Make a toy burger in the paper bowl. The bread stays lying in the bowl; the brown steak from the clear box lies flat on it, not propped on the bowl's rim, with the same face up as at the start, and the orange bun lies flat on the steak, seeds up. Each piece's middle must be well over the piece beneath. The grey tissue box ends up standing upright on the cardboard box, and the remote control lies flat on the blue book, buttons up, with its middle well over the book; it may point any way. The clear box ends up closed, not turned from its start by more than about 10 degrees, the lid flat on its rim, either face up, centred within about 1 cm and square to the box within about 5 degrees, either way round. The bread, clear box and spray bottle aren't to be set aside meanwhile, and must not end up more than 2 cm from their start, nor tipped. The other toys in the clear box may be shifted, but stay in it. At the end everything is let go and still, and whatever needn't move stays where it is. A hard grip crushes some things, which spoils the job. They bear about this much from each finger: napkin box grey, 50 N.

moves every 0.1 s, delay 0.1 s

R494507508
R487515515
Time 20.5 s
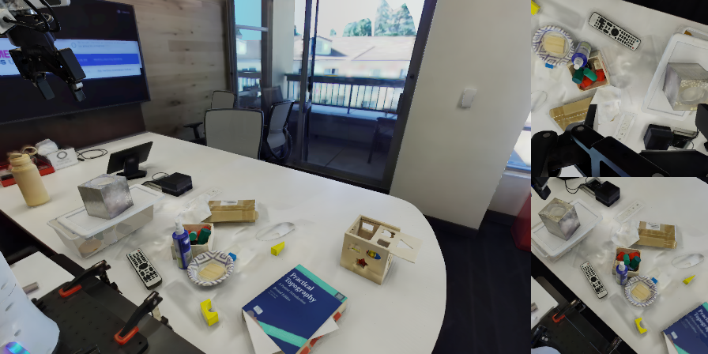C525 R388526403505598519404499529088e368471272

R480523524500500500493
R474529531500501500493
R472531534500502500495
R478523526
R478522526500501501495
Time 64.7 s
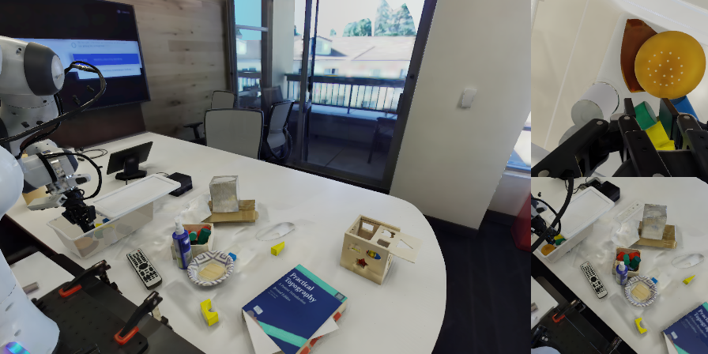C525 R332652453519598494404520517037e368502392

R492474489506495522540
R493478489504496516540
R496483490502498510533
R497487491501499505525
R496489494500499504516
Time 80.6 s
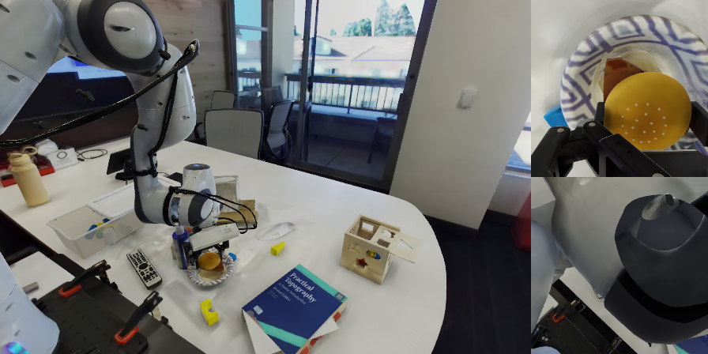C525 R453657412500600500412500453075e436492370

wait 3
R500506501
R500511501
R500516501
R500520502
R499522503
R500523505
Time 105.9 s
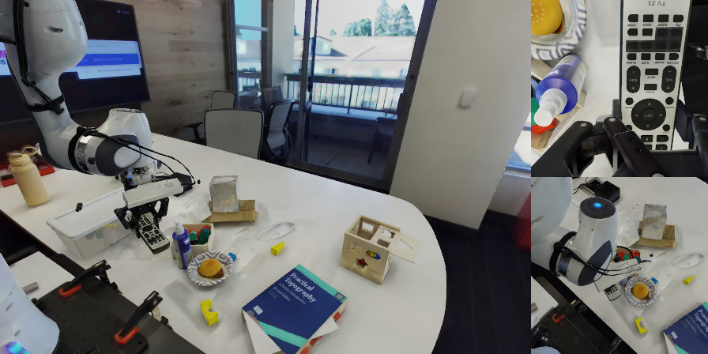C525 R416617402495600500426496433049e403458341

R543475473500499494490
R538478479500499494490
R541479480500501495490
R544481481500504495490
R549482479500506496490
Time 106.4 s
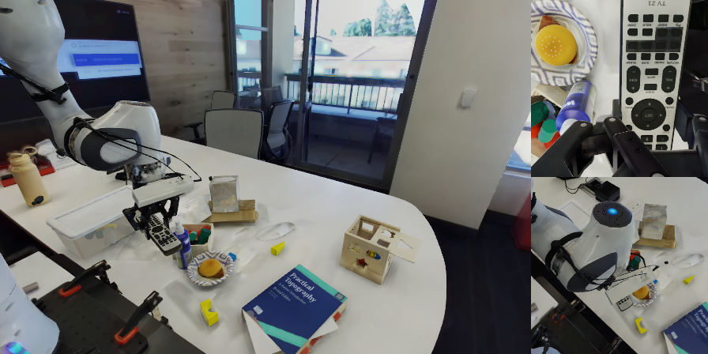C525 R427612395497600500426498433049e394455336

R541485483500505497490
R542487485500508497490
R544489488500511497490
R550489489500514497490
R543491492500513498490
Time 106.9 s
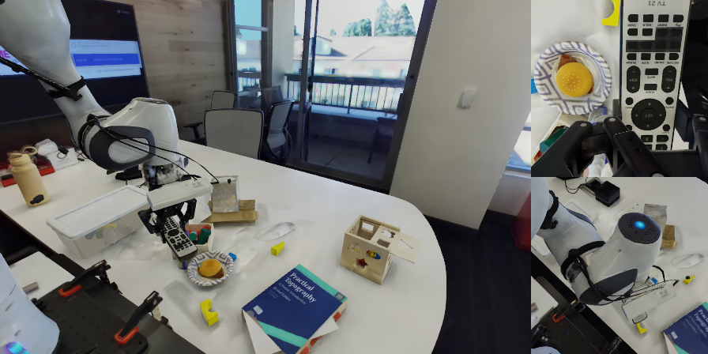C525 R442609387499600500419499441049e395455334

R544494493500514498490
R545499495500515499490
R549502495499516499490
R542503497500513500490
R544505498500514500490
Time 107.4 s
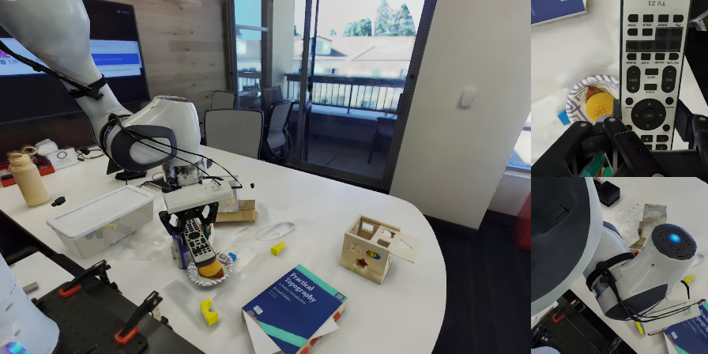C525 R457609383500600500411500455049e402455333

R546506499500515500490
R551507498500517500490
R543506499500514500490
R545508498499514500490
R547508497499515500490
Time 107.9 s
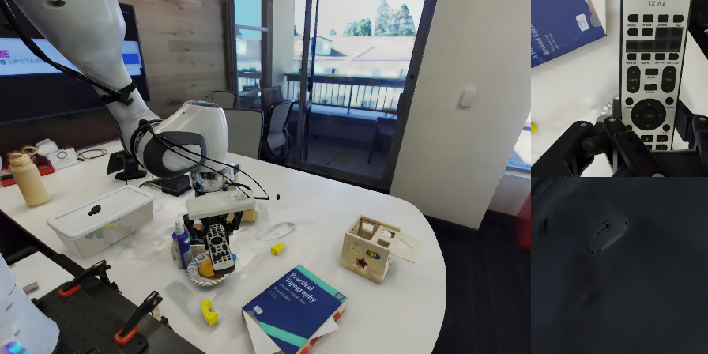C525 R471611380499600501405499470049e414458332

R552508496499516499490
R544507497499513499490
R545508497499514499490
R547508496499515499490
R552508495499516499490
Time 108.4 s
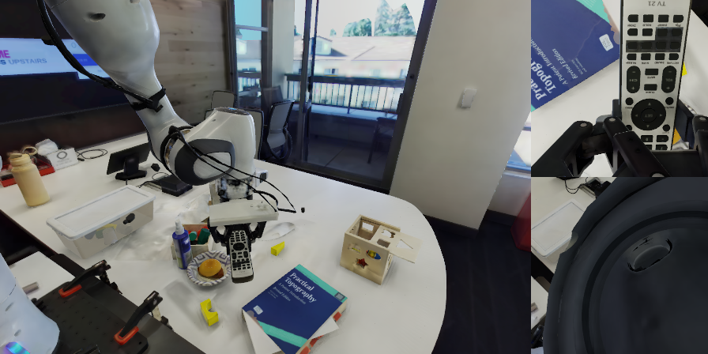C525 R485614378499600501401499486049e424462331

R545507496498513499490
R546510495498514499490
R547512495498515499490
R552514495498516499490
R543512496498513499490
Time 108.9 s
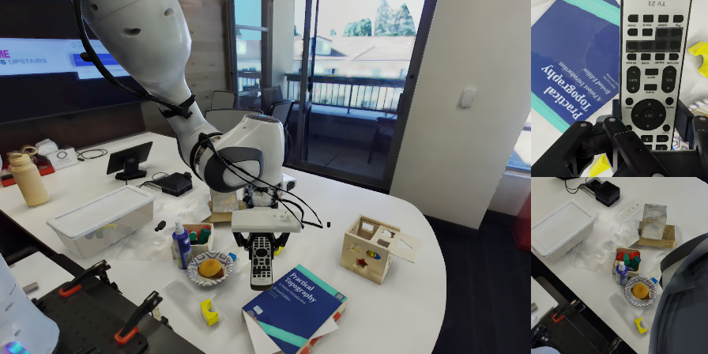C525 R500617375499600502400499503049e433468331

R542519497498514499490
R541525497497515499490
R537525498497514499490
R534533498497510499490
R530540499497506499490
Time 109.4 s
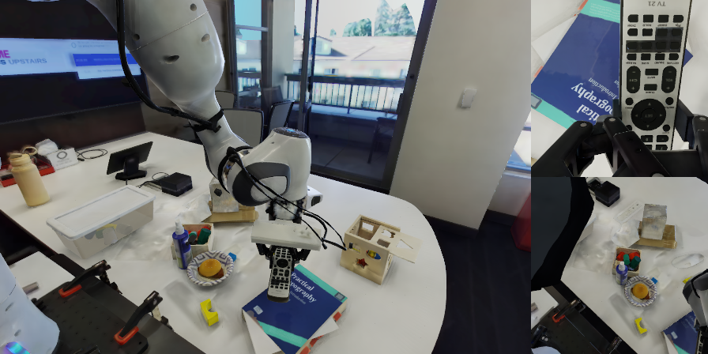C525 R511624373498600502402498519049e442475332

R524533499497503498490
R519537501498502497490
R517541502498501496490
R515533503498501496490
R513534502498501496490
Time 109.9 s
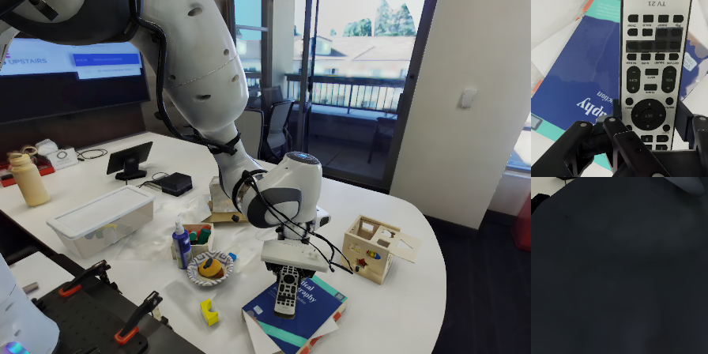C525 R514637372496600501402496520049e450484334

R514532502498501495490
R514530502498501495490
R513524502498501495490
R513521502499501495490
R513518502499501495490
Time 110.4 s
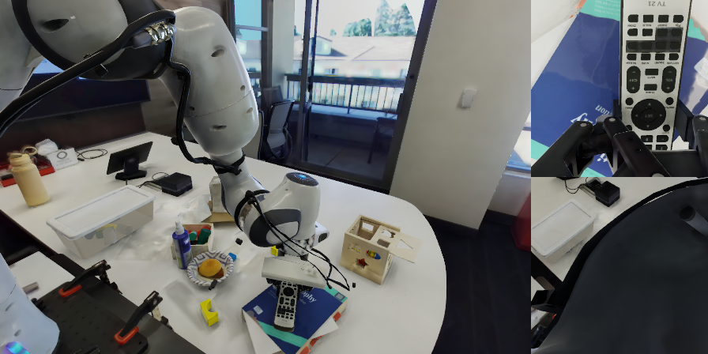C525 R514648373496600501402496521049e455492336

R513515501498501495490
R512513500498501496490
R512510501498501496490
R512510501498501495490
R512510501498501495490
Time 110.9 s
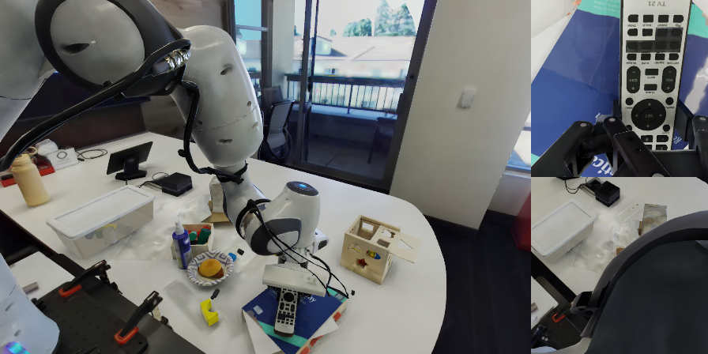C525 R515652373495600502402495521049e457495337

R511511500498501495490
R511509501498500495490
R511506500498500495490
R511503500498500495490
R511501500498501495490
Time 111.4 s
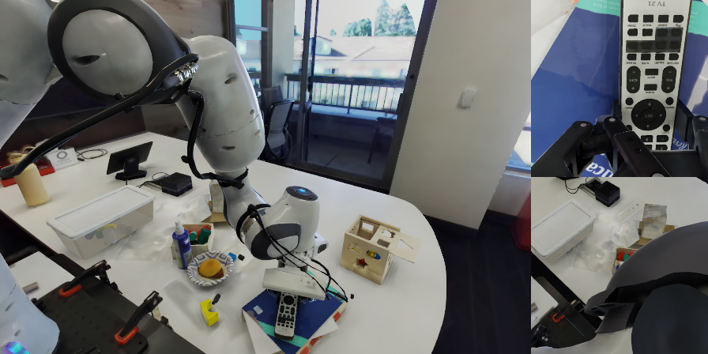C525 R515655373496600501402496521049e458497338

R511501500498501496490
R510501500498501496490
R508501501499500496490
R505501501
R502501500
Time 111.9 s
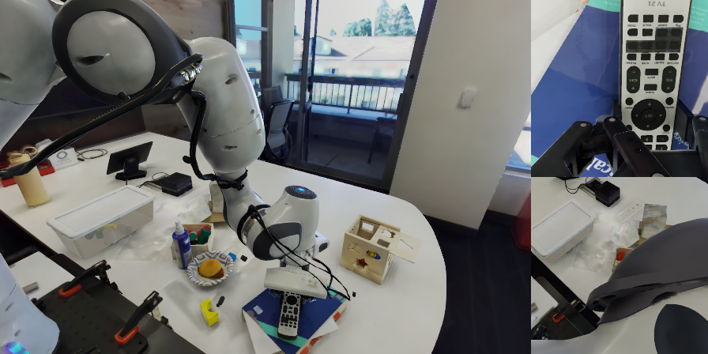C525 R517655373500600500402500521049e458498339

hold
hold
hold
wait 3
R500499500500500501529
R500499500500500501529
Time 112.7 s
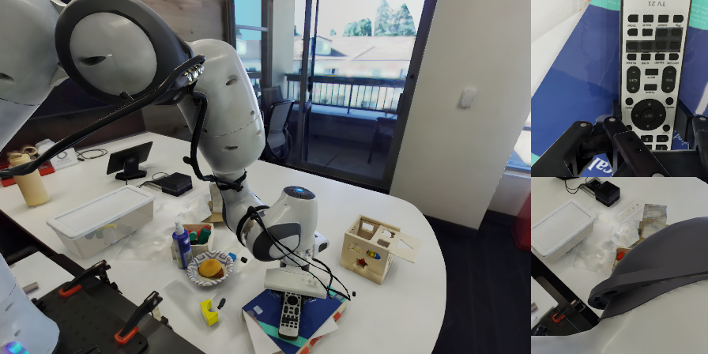C525 R518655373500600500402500521049e458498340

R500499500500500501529
R499500500500500501521
R498500500500500501513
R498500499500500501505
R498500500
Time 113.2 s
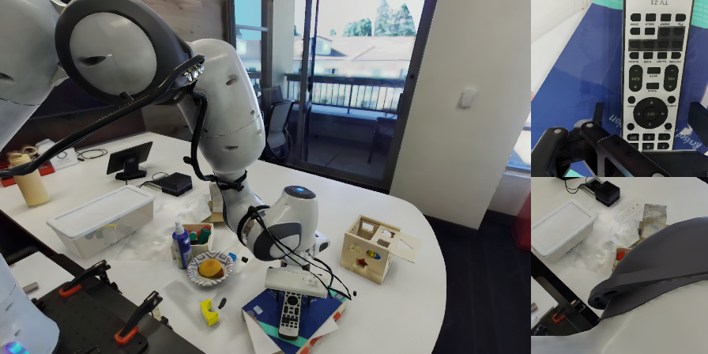C525 R518655373501600500402501521078e458498340

R497500500
R497500500
R497500500
R497500500
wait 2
R499489500
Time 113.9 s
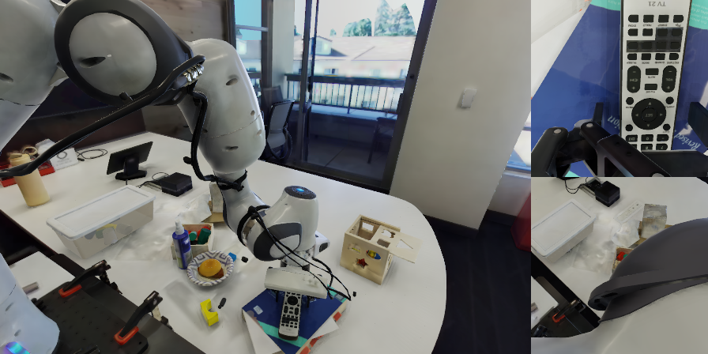C525 R518655373500600500402500521078e458498339

R499479500
R500462500
R499448498
R497435497499500500508
R494427496499500500508
R491435496500500500508
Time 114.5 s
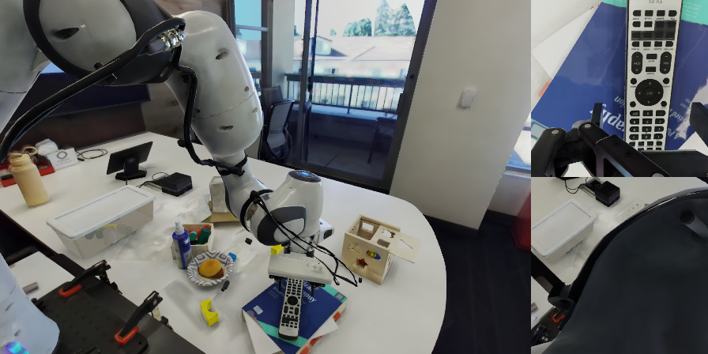C525 R520644374500600500402500521083e454491337

R489445496
R488465496
R489481496
R490492497
R492496498
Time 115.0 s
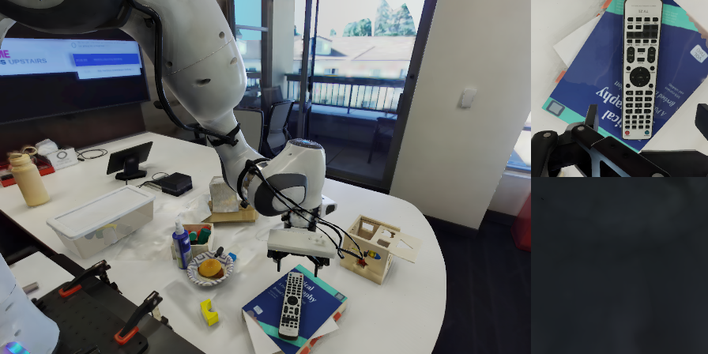C525 R519628373500600499402500521088e447480334

R495496499
R499495500
R501495501
R502497501
hold
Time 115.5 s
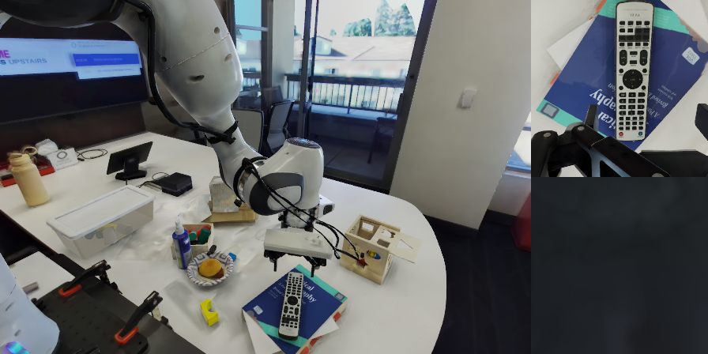C525 R517627373499600500402500522088e446479334

hold
R501502501
R501502501
R501502501
R501502501
R501502501
R501502501
R501502501
R501502501
R501502501
R501502501
R501502501
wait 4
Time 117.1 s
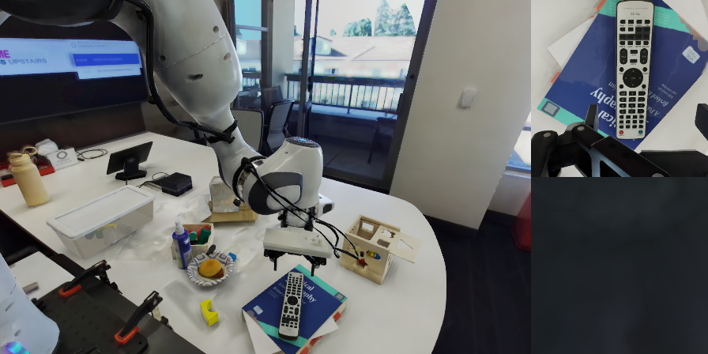C525 R517627373500600500402500521088e446479334

hold
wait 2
Re495499514
Re489499528
Re484499540
R501497502e480500546
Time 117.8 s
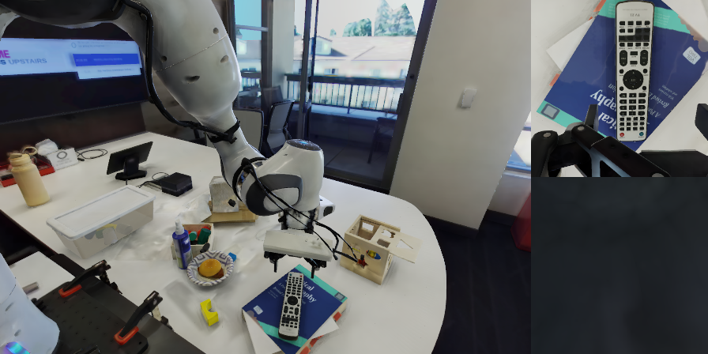C525 R517628372499600501403499522088e444479340

R501496502e478501546
R501496500e478504545
R500499497e478507544
R499501496e479511545
R501502498e479515545
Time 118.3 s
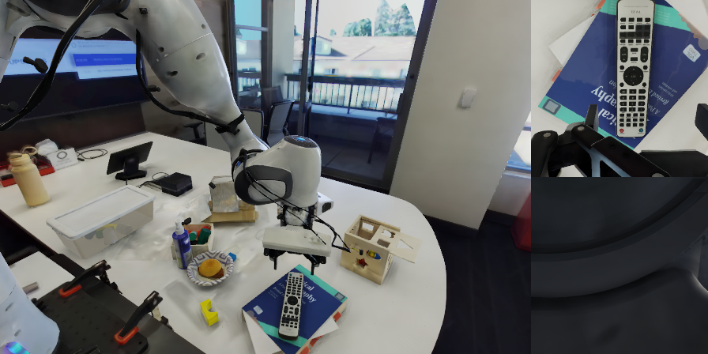C525 R517627373500600500402500522088e436480356

R503502501e478519546
R504501503e477521546
R504500503e476523544
R503500501e476525542
R503499500e476526540
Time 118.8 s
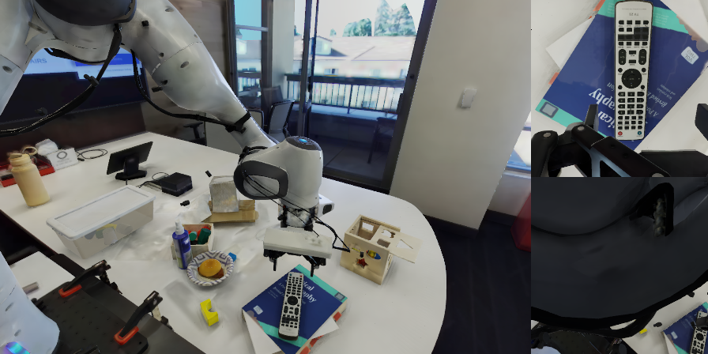C525 R517628373499600500402499521088e428486371

R502499499
R501499499
hold
R499497500
R498496500
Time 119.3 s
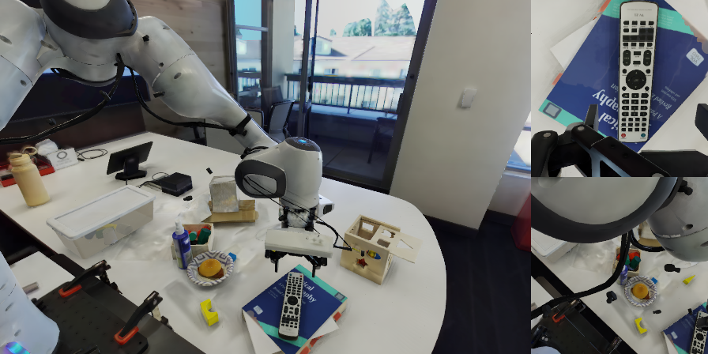C525 R518628372500600498402501521088e424492379

R498496501
R497497503
R497498503
R497498503
R497498502
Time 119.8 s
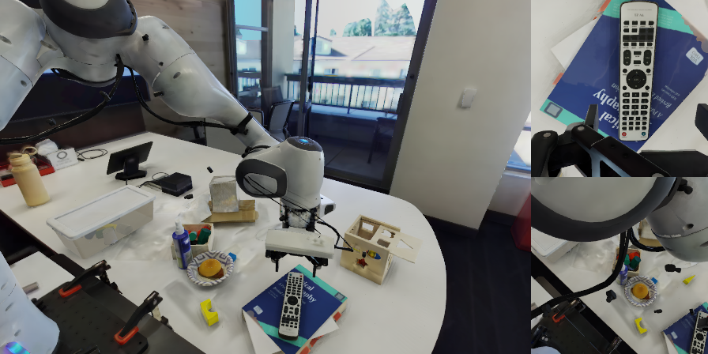C525 R518628373500600499402500521088e424492379

R498499500
R498499500
R498499499
R498499499
R498499499
R498499499
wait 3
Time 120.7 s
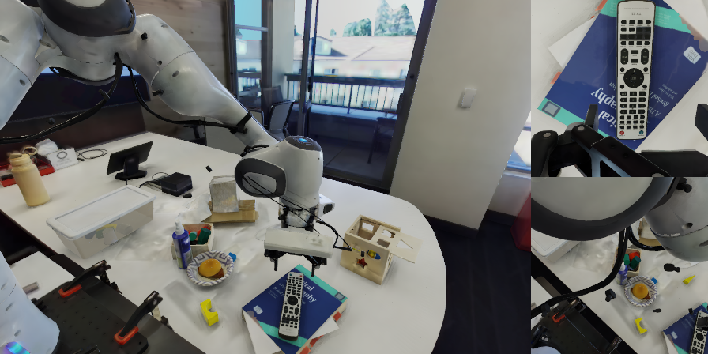C525 R517627373500600500402500521088e423492379

hold
hold
hold
hold
hold
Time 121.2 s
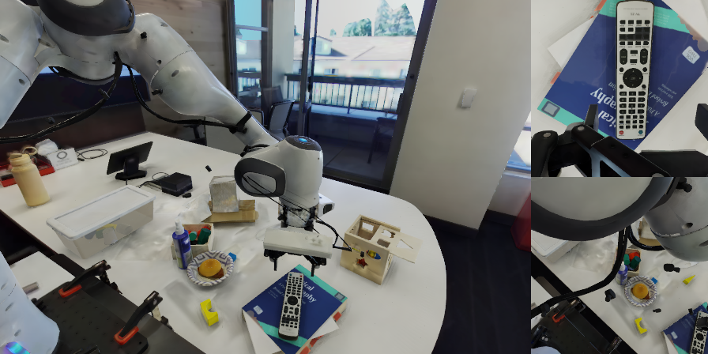C525 R517627373500600500402500522088e423491379

hold
hold
hold
hold
hold
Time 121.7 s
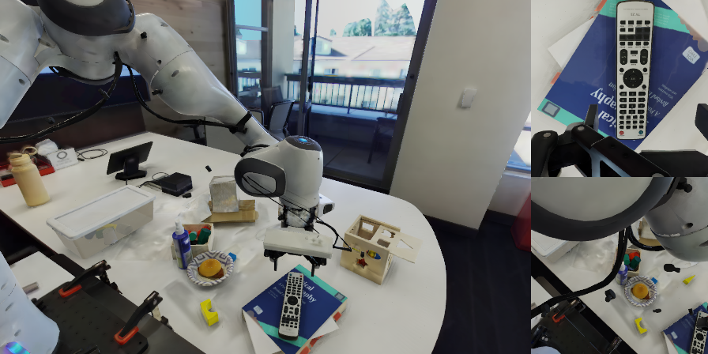C525 R517627373500600500402500522088e423491379

hold
hold
hold
hold
hold
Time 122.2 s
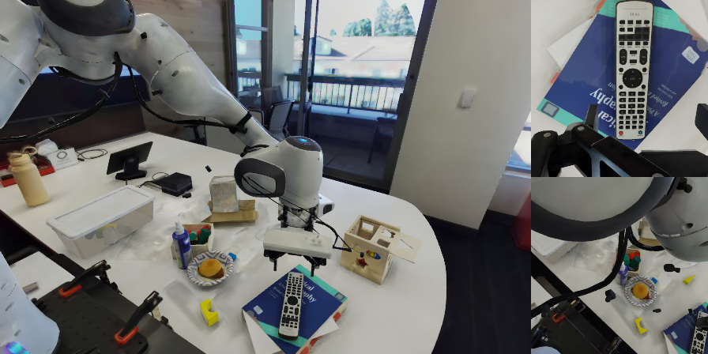C525 R517627373500600500402500522088e423491379

done
